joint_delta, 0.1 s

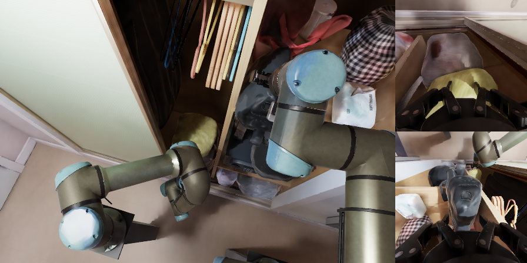R joints 95 -105 101 -117 -91 6, 489 -125 1442, 52 4 -86, 0 100 4, 82. L joints 39 26 81 -220 -50 -37, 511 151 471, 68 18 -71, 0 97 25, 62. Camera 82 -30 2010, 36 11 -93, 28 -96 0

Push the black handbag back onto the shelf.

R482543453552532496504 L500500500500500500499
